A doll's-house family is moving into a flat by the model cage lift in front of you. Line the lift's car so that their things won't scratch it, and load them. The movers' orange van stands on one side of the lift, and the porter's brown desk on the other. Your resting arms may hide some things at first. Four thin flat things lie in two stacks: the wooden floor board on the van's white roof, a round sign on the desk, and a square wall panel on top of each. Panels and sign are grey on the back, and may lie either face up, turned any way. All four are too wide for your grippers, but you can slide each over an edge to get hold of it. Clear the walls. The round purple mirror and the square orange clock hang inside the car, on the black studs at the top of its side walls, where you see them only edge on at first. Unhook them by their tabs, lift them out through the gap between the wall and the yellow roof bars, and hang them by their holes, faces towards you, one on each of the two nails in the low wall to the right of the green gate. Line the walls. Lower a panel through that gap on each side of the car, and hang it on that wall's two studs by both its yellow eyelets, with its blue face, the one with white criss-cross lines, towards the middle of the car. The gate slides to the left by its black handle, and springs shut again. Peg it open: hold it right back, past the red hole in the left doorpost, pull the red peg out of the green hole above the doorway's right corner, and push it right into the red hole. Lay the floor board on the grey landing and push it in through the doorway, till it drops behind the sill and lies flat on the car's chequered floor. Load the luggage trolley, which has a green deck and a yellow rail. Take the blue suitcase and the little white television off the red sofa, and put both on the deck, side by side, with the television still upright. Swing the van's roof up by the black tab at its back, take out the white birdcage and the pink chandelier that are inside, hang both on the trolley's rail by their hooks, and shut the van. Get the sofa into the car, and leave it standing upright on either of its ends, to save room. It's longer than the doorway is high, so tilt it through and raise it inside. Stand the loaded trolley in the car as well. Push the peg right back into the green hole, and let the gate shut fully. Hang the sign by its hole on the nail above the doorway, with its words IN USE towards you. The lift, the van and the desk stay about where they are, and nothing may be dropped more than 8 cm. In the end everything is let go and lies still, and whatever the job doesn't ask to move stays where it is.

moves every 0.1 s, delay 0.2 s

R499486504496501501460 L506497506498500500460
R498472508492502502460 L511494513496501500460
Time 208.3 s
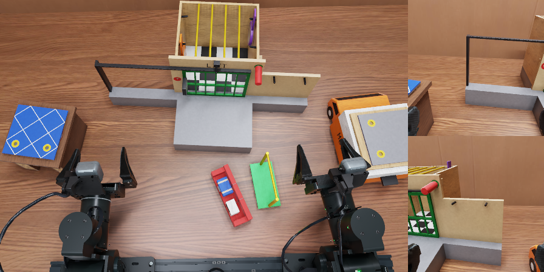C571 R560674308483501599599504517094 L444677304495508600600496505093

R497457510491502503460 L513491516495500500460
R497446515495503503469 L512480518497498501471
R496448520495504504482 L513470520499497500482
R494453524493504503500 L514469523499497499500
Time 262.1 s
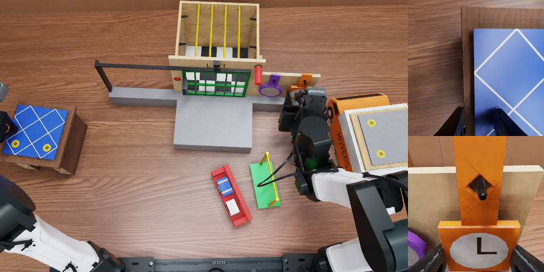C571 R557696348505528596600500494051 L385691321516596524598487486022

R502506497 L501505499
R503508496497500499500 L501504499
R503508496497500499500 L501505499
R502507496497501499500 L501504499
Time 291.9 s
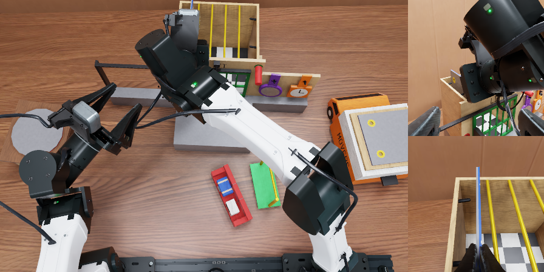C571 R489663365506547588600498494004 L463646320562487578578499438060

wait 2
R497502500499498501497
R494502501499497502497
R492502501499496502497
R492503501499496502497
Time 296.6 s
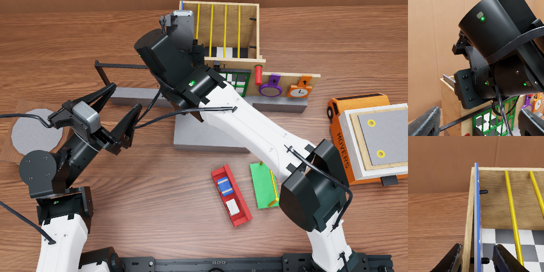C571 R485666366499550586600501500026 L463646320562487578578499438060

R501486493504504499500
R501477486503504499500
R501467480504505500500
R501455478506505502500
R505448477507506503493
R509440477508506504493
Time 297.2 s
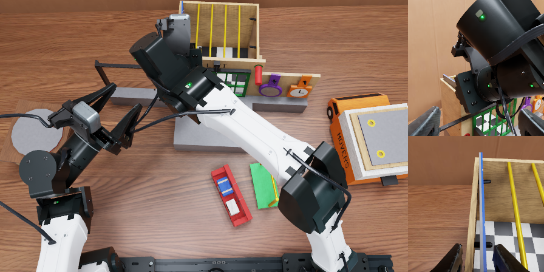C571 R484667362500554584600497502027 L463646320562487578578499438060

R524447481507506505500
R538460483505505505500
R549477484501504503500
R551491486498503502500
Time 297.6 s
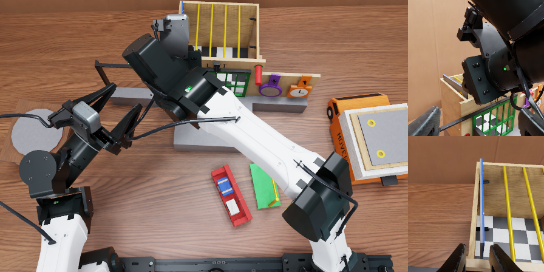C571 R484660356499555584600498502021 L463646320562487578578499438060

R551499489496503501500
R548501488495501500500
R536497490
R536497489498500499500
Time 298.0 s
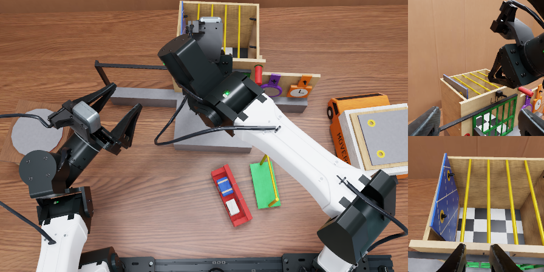C571 R498657351499558581600501501021 L463646320562487578578499438060

R540500487496499499500
R547501486495500499500
R538498489
R535499488497499499500
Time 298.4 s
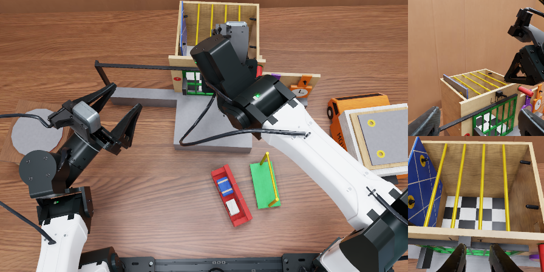C571 R511659348496565576600503502021 L463646320562487578578499438060

R539504487496498498500
R546506485495498497500
R536502488497499497500
R534502487496498498500
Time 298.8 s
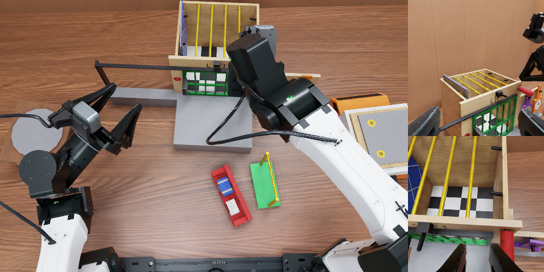C571 R523661345494569572600505503021 L463646320562487578578499438060

R537505487495498498500
R545507485494498497500
R534503488497498497500
R533504487496497497500
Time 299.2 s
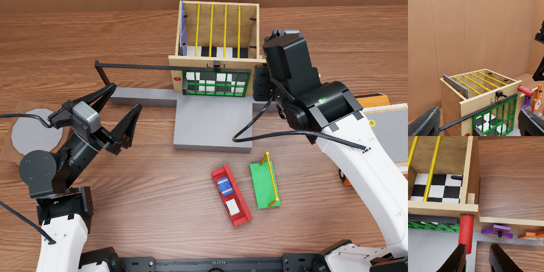C571 R535663343493574566600506504021 L463646320562487578578499438060

R536507485495497497500
R543509484494497497500
R532505487496497497500
R531505487496496498500
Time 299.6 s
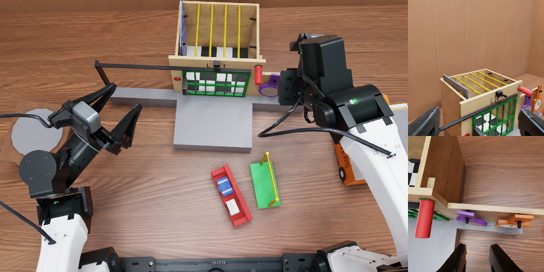C571 R544665340492578562600506505021 L463646320562487578578499438060

R535507486495496498500
R542509484494497497500
R530506487496496497500
R529506487496495497500
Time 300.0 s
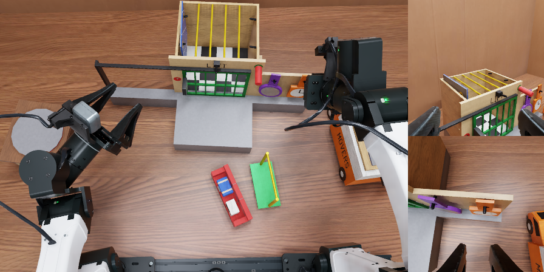C571 R558667337491583555600508505021 L463646320562487578578499438060

R533507485495495497500
R541508485494496497500
R530506489496495497500
R529506492496495497500
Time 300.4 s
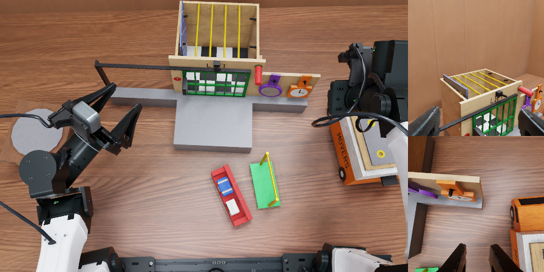C571 R570670333489586549599509506021 L463646320562487578578499438060

R533506492495494497500
R541506491494495497500
R532502495497495496500
R531502495497494496500
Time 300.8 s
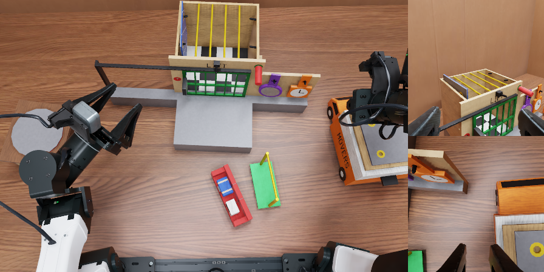C571 R581673328487590542599511507021 L463646320562487578578499438060

R534502493496494496500
R542505492495495496500
R533504495496495496500
R533504494496494496500
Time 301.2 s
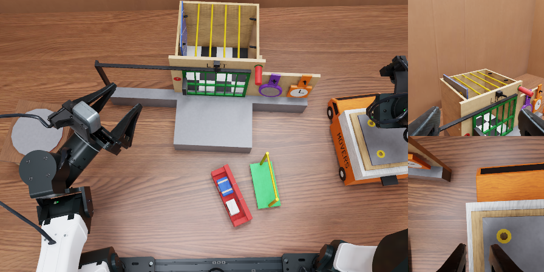C571 R591675325485592536599512509020 L463646320562487578578499438060

R536503492495494496500
R543505491494495496500
R534505493495495496500
R532505493495494496500
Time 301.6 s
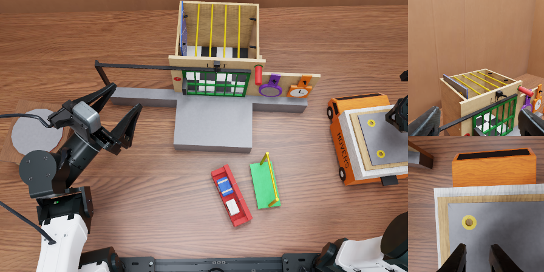C571 R603677323484594530598514510020 L463646320562487578578499438060

R532504492495494496500
R534505492495495495500
R530506492495496495500
R523504493495496495500
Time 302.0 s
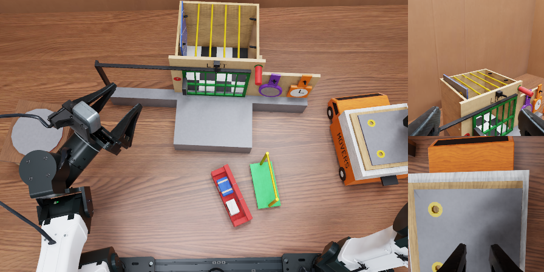C571 R612679321482595525598515513020 L463646320562487578578499438060

R519506493495497495500
R516508494496497495500
R514509494496498495500
R512508494496499496500
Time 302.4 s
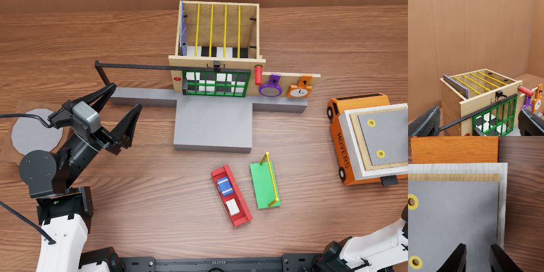C571 R618681320482596522598515515020 L463646320562487578578499438060

R510509495496499496500
R509511495496499496500
R508512495496499496500
R506515494496500496500
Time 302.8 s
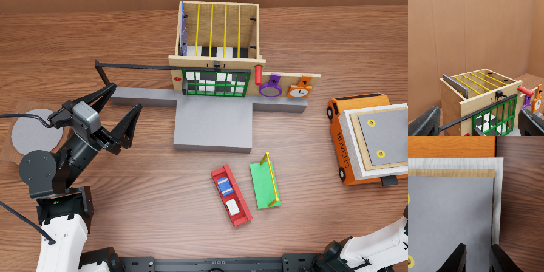C571 R620682320482596522598515516020 L463646320562487578578499438060

R505515492495500497500
R503512491494500498500
R504508492495500497500
R504508492495500497500
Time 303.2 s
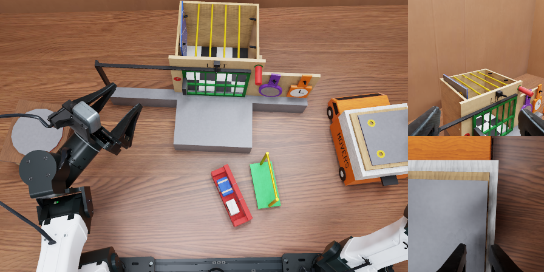C571 R620684320483596522598514516020 L463646320562487578578499438060

R504508492495500497500
R504508492495500497500
R504508492495500497500
R503506493496500498500
R502504496497500499500
R501502498
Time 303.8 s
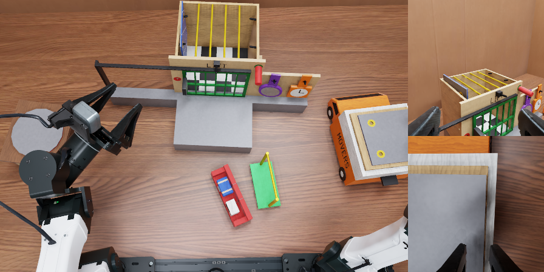C571 R621686319484597520598513516020 L463646320562487578578499438060

R501502499
R500502499
hold
hold
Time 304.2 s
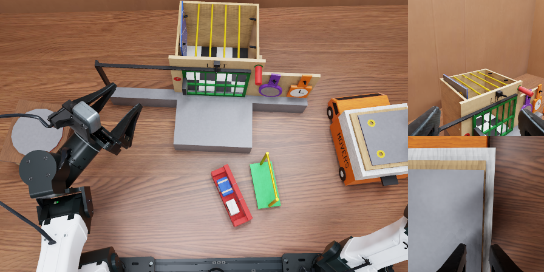C571 R621686319485597519598512515020 L463646320562487578578499438060

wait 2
R499506499
R499510500
R499513500
R498513501
R498509500
R499504500
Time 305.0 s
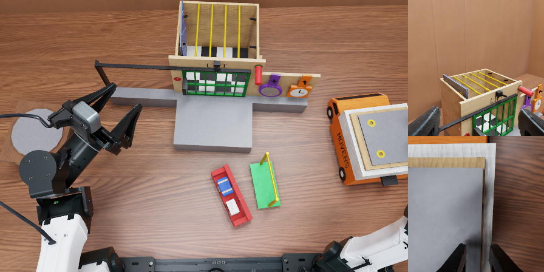C571 R621688318485597518598513515020 L463646320562487578578499438060

R492502499
R485503499
R480503497
R474503496
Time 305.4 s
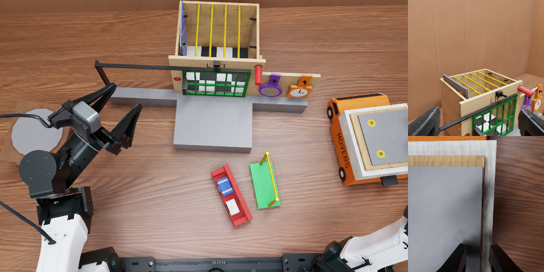C571 R621690318485597519598512515020 L463646320562487578578499438060

R470503496
R470503496
R476503497498501503500
R477503497498501503500
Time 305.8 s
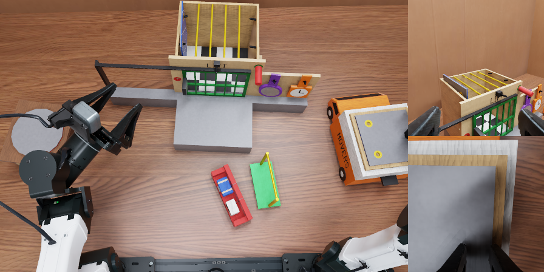C571 R617690318487597520598510516020 L463646320562487578578499438060

R478503497499501503500
R476503497499500503500
R480503498498500503500
R481503498498500503500
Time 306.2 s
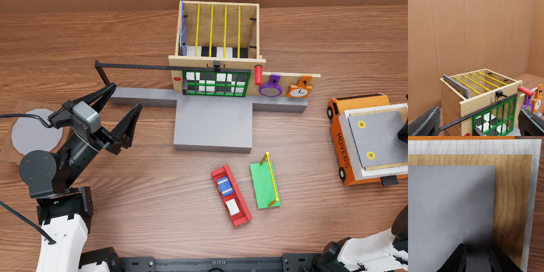C571 R613690317488597520598509515020 L463646320562487578578499438060

R480503498499500503500
R478503498499500504500
R478503498499500504500
R479503498499500504500
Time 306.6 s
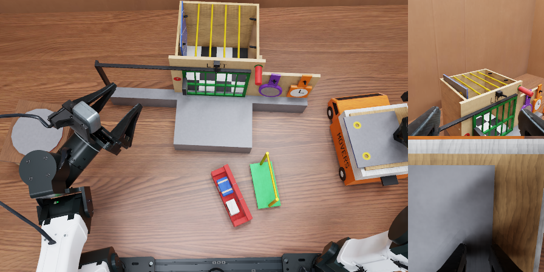C571 R610690317488597519598509516020 L463646320562487578578499438060

R482503498499500504500
R485503499499500504500
R486503499499500504500
R486503499499500504500
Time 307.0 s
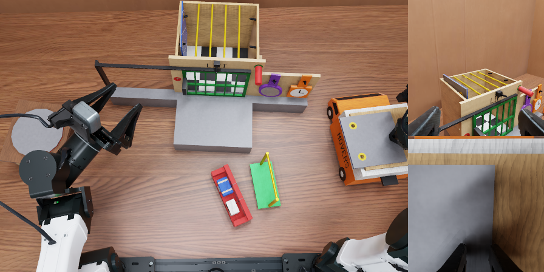C571 R608690316488597519598509516020 L463646320562487578578499438060

R486503499499500504500
R486503499499500504500
R486503499499500504500
R487503499499500504500
R483503499499500504500
R480503499499500504500
R478503498499500504500
R479503498499500504500
R483503498499500504500
R485503499499500504500
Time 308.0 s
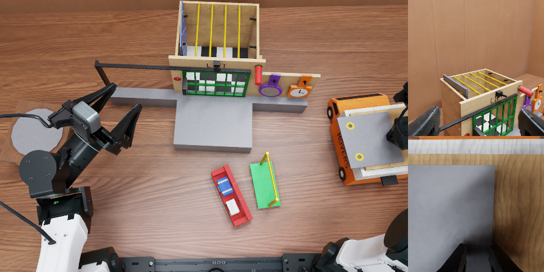C571 R606690316488597519598509516020 L463646320562487578578499438060

R486503499499500504500
R486503499499500504500
R486503499499500504500
R487503499499500504500
R487503499499500504500
R487503499499500504500
R494500499499500504500
R501498500499500503500
R505488502500500503500
R506478503
